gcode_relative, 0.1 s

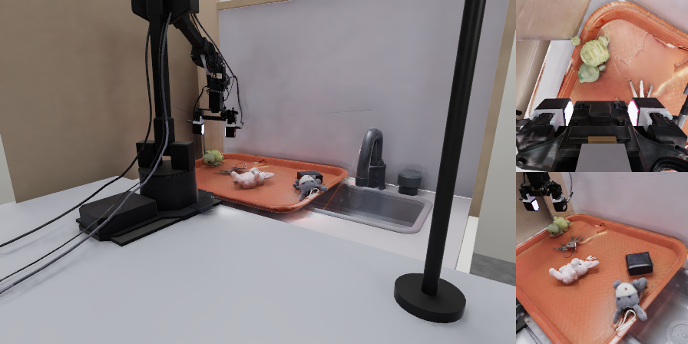R 260 135 104, -3 6 -100, 50 -86 -7, 57. Camera -368 -502 257, 75 59 -29, 62 -79 -1

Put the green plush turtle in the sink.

G91 G1 X5.5 Y5.3 Z-9.0 A0.0 B0.6 C0.7 S57.0
